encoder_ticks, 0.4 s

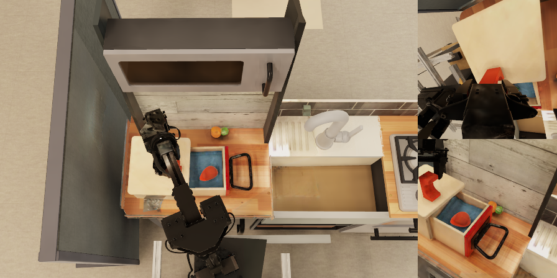R joints 25 10 16 4 85 -49, 231 114 167, -35 -10 -93, 89 -33 -30, 46. Camera 1 -1 1062, 31 3 -95, 2 -100 -2
2328,2161,2227,2096,3020,1487,46

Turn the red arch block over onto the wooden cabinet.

2438,2146,2257,1939,2987,1522,46
